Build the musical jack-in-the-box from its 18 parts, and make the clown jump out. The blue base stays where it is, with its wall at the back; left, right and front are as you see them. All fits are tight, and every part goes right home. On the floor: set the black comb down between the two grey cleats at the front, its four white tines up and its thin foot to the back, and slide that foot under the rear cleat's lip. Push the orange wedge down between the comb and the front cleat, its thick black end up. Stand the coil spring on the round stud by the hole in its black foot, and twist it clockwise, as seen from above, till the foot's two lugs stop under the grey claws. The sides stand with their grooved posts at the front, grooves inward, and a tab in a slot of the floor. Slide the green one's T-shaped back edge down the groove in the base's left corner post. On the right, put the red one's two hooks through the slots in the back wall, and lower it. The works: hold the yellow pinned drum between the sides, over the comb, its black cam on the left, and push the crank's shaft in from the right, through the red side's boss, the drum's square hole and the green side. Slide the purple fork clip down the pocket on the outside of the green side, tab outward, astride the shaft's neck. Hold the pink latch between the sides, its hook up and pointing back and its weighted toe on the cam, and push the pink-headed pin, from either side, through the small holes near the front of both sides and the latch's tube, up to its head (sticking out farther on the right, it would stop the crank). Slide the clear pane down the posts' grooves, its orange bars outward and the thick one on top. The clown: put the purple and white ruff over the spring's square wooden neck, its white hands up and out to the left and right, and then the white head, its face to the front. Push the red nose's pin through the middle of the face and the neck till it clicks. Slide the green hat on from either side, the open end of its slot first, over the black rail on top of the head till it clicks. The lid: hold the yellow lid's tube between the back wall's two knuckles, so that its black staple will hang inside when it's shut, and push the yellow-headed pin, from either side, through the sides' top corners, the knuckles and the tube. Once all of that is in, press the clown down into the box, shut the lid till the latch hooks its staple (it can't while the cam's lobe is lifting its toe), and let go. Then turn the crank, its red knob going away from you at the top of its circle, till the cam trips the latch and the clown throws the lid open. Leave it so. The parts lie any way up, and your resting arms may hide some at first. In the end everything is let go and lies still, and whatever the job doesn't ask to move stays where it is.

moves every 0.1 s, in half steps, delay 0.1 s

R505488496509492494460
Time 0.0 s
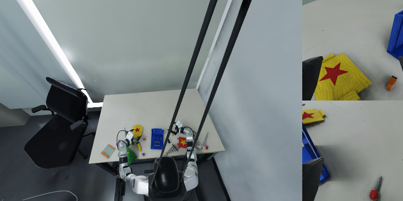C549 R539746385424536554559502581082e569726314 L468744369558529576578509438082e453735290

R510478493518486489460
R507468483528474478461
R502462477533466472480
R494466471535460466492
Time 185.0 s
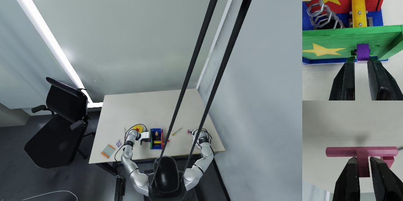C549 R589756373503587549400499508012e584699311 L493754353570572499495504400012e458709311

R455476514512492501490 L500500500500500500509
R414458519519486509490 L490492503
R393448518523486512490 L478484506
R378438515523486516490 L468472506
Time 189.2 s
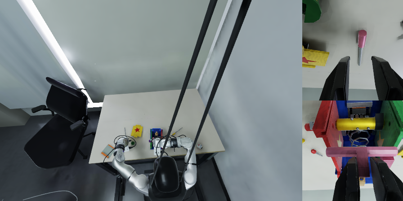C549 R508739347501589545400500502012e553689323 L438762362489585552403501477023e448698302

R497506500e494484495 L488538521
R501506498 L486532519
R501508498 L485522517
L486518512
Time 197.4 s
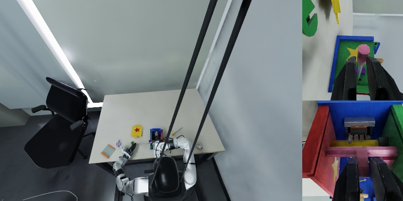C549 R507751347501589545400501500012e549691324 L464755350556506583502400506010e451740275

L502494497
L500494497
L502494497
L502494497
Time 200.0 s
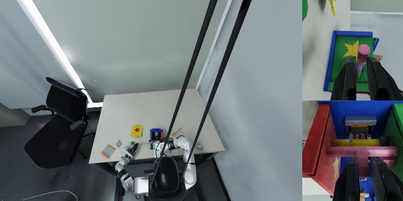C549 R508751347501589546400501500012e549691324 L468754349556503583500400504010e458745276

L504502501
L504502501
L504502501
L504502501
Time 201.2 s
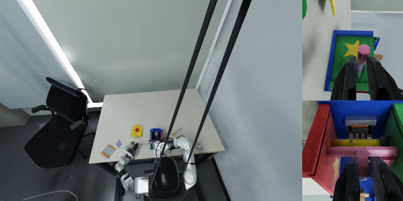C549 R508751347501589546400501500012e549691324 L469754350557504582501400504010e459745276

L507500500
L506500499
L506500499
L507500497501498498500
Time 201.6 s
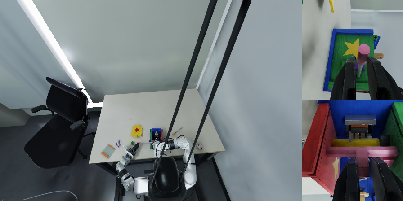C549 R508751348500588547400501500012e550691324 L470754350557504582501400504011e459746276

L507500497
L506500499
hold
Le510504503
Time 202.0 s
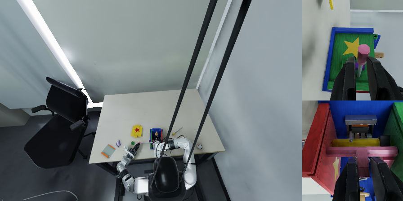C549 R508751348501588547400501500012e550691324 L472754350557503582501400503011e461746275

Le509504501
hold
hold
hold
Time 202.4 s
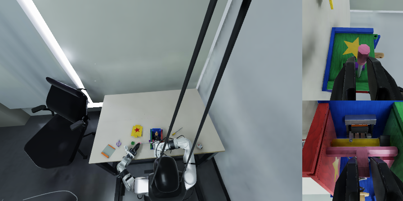C549 R508751348500588547400501500012e550691324 L472754350557503582500400503011e462747276

hold
R498500499500500500509 L504500498498500499509
L508500496
L512500497
L515500496
L524500498
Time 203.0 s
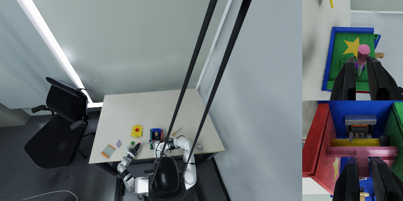C549 R508751348501588547400501500012e549691324 L472754349556503583501400504011e463748275

L530500500
L534500500
L536500499
L538500498
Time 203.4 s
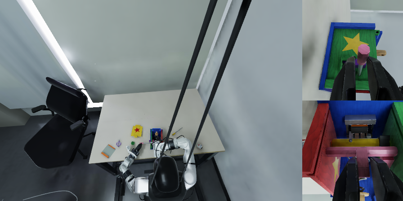C549 R508751348501588547400501500012e549691324 L477754349556503583500400504011e467749274

L538498498e539512501
L540498499e540510502
L541500498
L534500500
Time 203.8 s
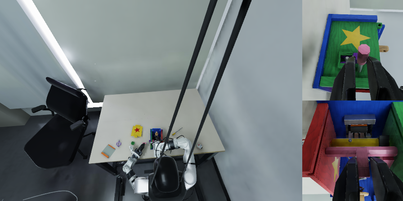C549 R508751348500588547400501500012e549691324 L483754349556503583499400504011e472751274

L533500499
L530500500
L528500498
L526500499
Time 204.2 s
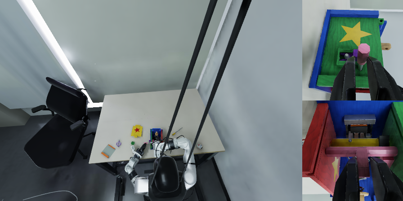C549 R508751348500588547400501500012e549691324 L486754349555503583500400504011e476752274

L526500499
L526500499
L526500499
L524500498
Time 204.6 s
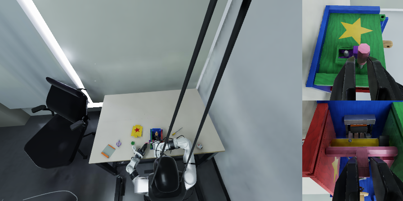C549 R507751347500588547400501500012e549691324 L488754349555503583500400504011e478752273

L521500498
L516500499
L516500499
L514500498
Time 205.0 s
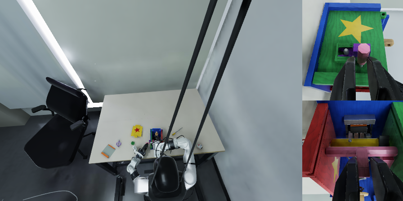C549 R507751347500588547400501500012e549691324 L489754349555503583500400504011e479752273

L513500499
L510500500
L507500500
L506500499
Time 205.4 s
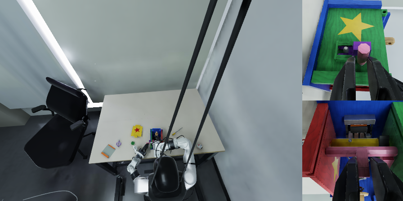C549 R507751347500588547400501500012e549691324 L491754349556503583500400504011e479752273

hold
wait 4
L504500501
L507500500
L508500499
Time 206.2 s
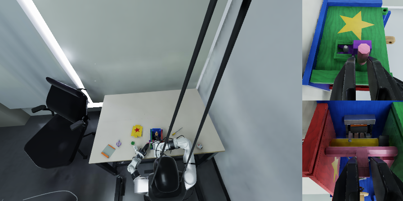C549 R508751348500588547400501500012e549691324 L491754349556503583500400504011e479752273

L508500499
L511500498500500500500
L514500498
L514500498
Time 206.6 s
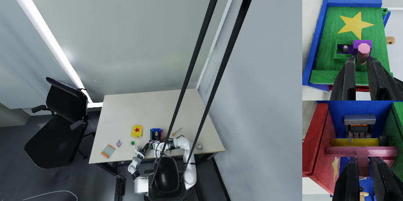C549 R508751348500588547400501500012e549691324 L492754349555503584500400504011e480752273

L514500498
L511500498
L511500498
L511500498
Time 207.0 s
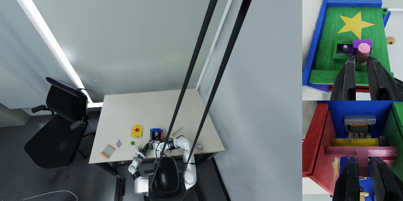C549 R508751348500588547400501500012e549691324 L492754349554503584500400504011e481752272

L511500498
L506500499
hold
hold
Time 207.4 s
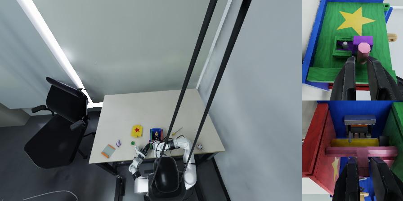C549 R508751347500588547400501500012e549691324 L493754349556503583500400504011e481752272

hold
R500500500500500500514 L500500500500500500490
R500500500500500500509 L503500500
L503500500500498500491
L503500500500498500491
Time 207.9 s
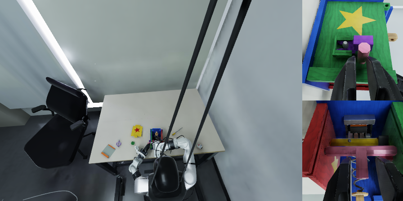C549 R507751347500588547400500500022e549691324 L494754349556503583500400504010e481752272

L502500501500500500491
hold
R500486493 L500500500500500500514
R502470484 L497500500499500502511
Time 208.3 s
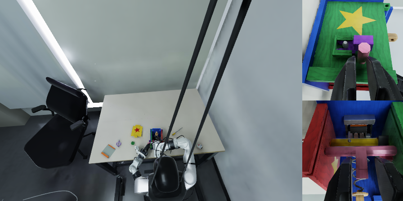C549 R507750347500588547400500499021e550690323 L494754349555503583500400504011e482752272

R502448470 L487500491499500502507
R502436460 L474500481
R509456464487508501540 L464500461
R514482473477514501540 L454498451
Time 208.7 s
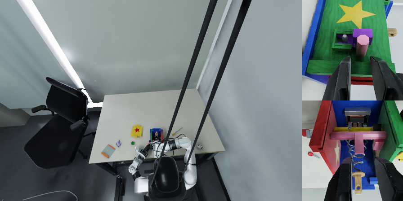C549 R507741344500588548400500499028e551685322 L494754346558504582500400504019e481752271

R521500478459522505540 L449498465499490512519
R523502475450528508524 L449498485498484520519
R520504472442528515512e528500498 L431504492491476536510
R512504469443524520500e527502497 L412512488486472547500
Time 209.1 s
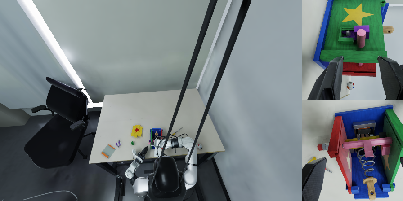C549 R511740340502596528401498513077e555685322 L488754341554509583508400506037e479752266

R507508470442522525500 L397516482480470552500
R504510471443522528500 L392520476477470552500
R496504475446522533500 L386522474474472550500
R495498479450524535500 L380524472471472550500
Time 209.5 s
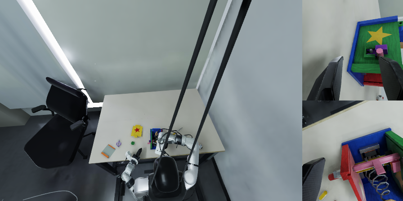C549 R513741336490599496405492530079e561688322 L473758338537533587536409520037e474751263

R495494486453524538500 L373522474469472549500
R496490492455526541500 L369520476469472549500
R496486499458528544500 L364518480468470548500
R496482505463528545500e531526491 L358516481468466548500
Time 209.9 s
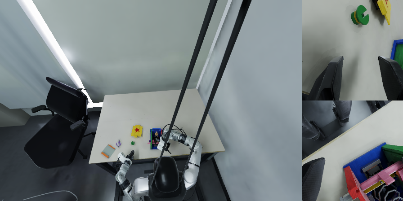C549 R513742334467590473414484549079e567694321 L454762334514556582558428539037e465748262

R499480512466530547500e531524488 L358508481469460546500
R504480518468534548500 L360502482470456545500
R514482525470536548500 L363496482473454544500
R516476532476538550500 L368492481474452546500
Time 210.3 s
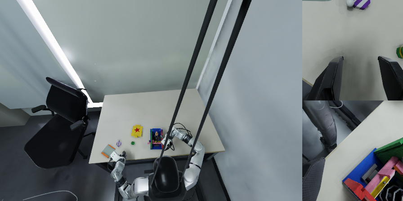C549 R515740337440572465431476569079e573700319 L434764333483570570565454561037e458745265

R522470541484542550500 L378490473478452548500
R529470546486544549500 L384486470481452550500
R539472548490546547500 L393482464487458555500
R544472552494548545500 L402478461491464560500
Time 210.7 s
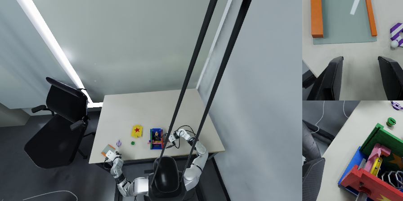C549 R520738343416550477459470586079e579705315 L417764330451569553558480579037e456744268

R541476545499542539500 L426476466496476554500
R537480537500536530500 L447474474500486544500
R521482522501522518500 L462476480502490531500
R511486513502510511500 L470476483504492522500
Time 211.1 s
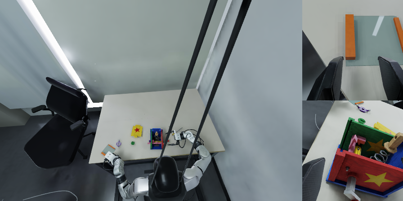C549 R527737350406533498486467593079e584709311 L408764327431556545553497585037e456744265

R504490505500504507500 L475478487502492514500
R502492501501502506500 L478480486502492511500
R500494500 L478482486501492508500
R502494501 L478482486501492508500
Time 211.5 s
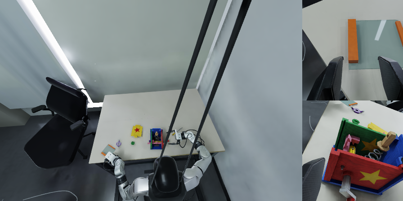C549 R528736351405531501489466593079e584709310 L407763326428553545553499585037e457744264

R502496501 L478482486503492507500
L479484488503494507500
L486490492501496506500
L492494497
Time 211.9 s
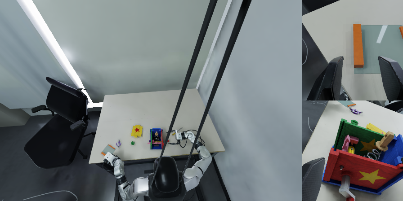C549 R529735352405530502491466594079e584710310 L405761325426551544551500586037e457744264

L496496499
hold
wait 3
L488514506501500498495
L477526515501500498495
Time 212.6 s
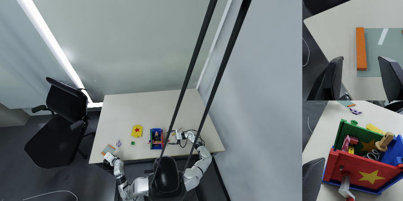C549 R529735352405530502491466594079e585709310 L404761325425550543551501586037e456744264

L469534519
L468538521
L471534516
L474528516
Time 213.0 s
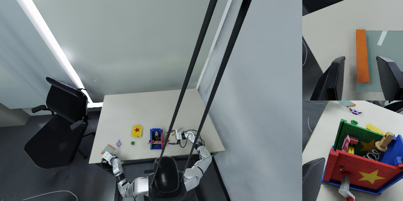C549 R529735352405530502491466594079e585709310 L399766328425550544550499587033e455743268

L481520513
L485516511
L492510504
L498504503
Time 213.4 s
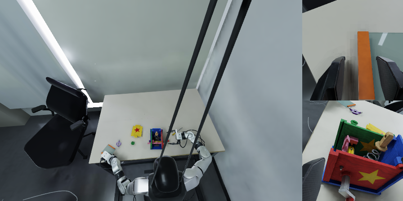C549 R529735352405530502491466594079e585709310 L395770330425551543550500587033e454742271

L502500504499500502467
L502500504499500502467
L502500504500502500482
L503500502500502500488
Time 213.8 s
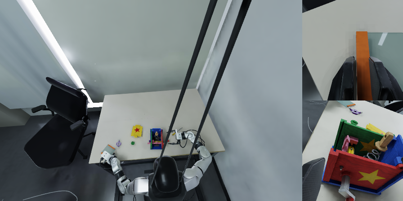C549 R529735352405530502491466594079e585709310 L395770330425550543550500587013e454742272

L503500502500500500488
L502500501500500500488
L502492501
L502484501
L502472501
L499460502
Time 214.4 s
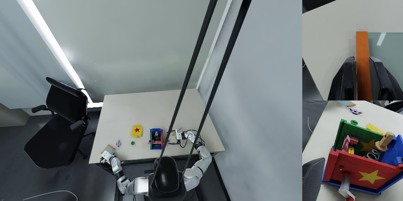C549 R529735352405530502491466594079e585709310 L396769330425551543551501586013e454742272

L497452500
L497448500
L499462502
L499480502
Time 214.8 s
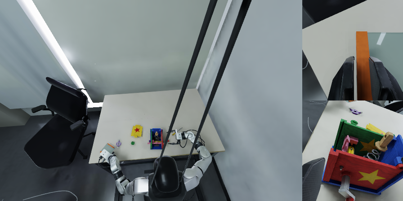C549 R529735352405530502491466594079e585709310 L395762330425551543550501586013e452741271

L499492502
L497492500
L497492500
L497492500
L497494500
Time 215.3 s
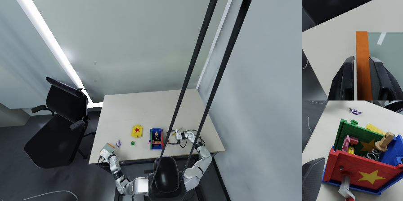C549 R529735352405530502491466594079e585709310 L395761331425551543550501586013e452740272

L499494502
hold
hold
hold
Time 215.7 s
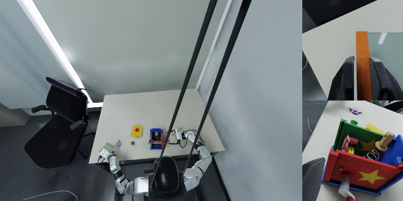C549 R529735352405530502491466594079e585709310 L395760331425550543550500587013e451740272

hold
L501480516503506510490
L503458530508512520490
L513426554514522535490
L522406568517528545490
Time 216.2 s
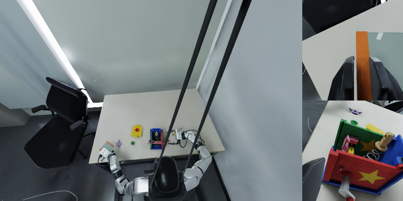C549 R529735352405530502491466594079e585709310 L395756334424544548554501584013e451740272

L536394573518532550490
L544392572520534551490
L556396566520536551490
L566398563518536550490
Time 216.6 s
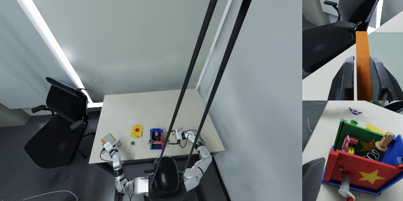C549 R529735352405530502491466594079e585709310 L401738346427517566568509573013e449738273

L579404555518538550490
L587404551518538550490
L598412546518540550490
L604418541516540549490
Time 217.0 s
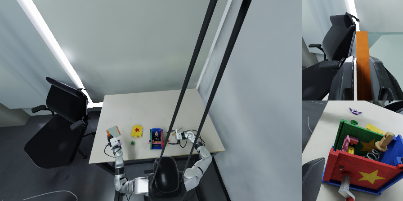C549 R529735352405530502491466594079e585709310 L414721357444489582579523557013e448736274

L612430532516542549490
L617434526516542549490
L623446518514542549490
L628454511514542549490
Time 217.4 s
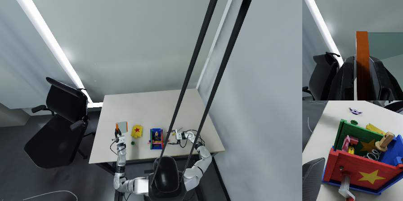C549 R529735352405530502491466594079e585709310 L433708363473469591582542539013e446734276

L629468502511542550490
L630474498512542548490
L629486490511542550490
L628494484509542549490
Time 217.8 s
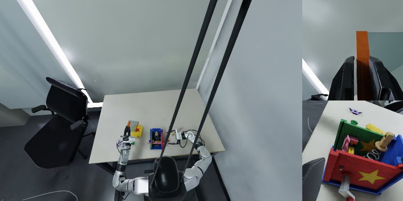C549 R529735352405530502491466594079e585709310 L456702364508460591574564521013e445731277

L624508476508542550490
L623516471509542549490
L616526466506540549490
L613534461506540549490
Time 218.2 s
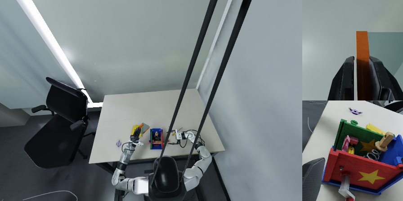C549 R529735352405530502491466594079e585709310 L479703360543464583555583507013e444729279

L605544455506538549490
L599552453506538549490
L589558449507538552490
L582564446507538552490
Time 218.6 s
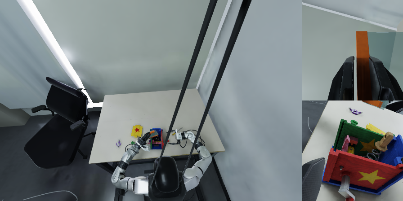C549 R529735352405530502491466594079e585709310 L498711351571480567527596500013e443727281

L559554456505530541490
L540540469503520527490
L522524484501510516490
L513516489503508510490
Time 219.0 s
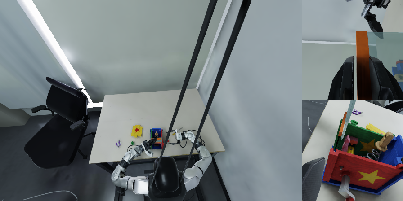C549 R529735352405530502491466594079e585709310 L508720343585497552503600499013e443725283

L507506497
hold
L497496508
L497494508
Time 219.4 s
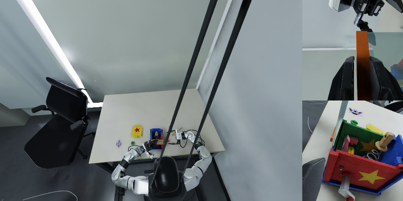C549 R529735352405530502491466594079e585709310 L510722341587501549499600500013e443725284

L497494508
L497494508
L496494505
L499496502
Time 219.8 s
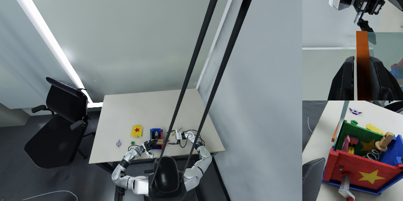C549 R529735352405530502491466594079e585709310 L510722342587500550499600500013e443726284

hold
hold
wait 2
L501502498498500499508
L502506501
